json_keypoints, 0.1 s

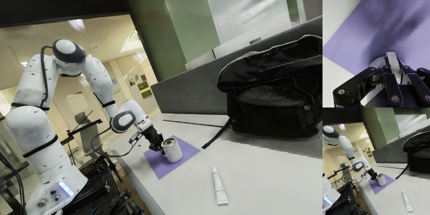R 441 -75 50, 14 -22 -97, 84 55 -1, 14. Camera 191 -698 419, 47 86 -19, 77 -51 -38
{"arm": {"points": [424.4, -48.8, 165.9, 426.6, -84.0, 50.0, 454.8, -65.5, 49.8]}}

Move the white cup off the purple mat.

{"arm": {"points": [424.8, -50.1, 168.0, 432.5, -81.9, 52.1, 449.5, -70.8, 51.9]}}
